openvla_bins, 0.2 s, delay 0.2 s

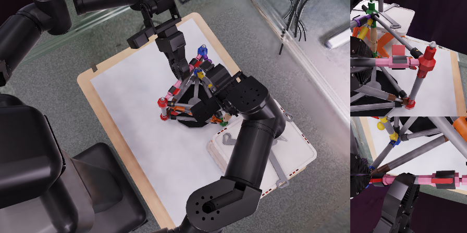R 94 -161 920, -31 -50 81, -57 -59 -57, 0. L 25 -130 936, 33 82 47, -57 -22 79, 14. Camera 1102, 0 -25 -97

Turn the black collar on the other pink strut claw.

122 123 129 128 128 128 0 128 128 128 128 128 128 0
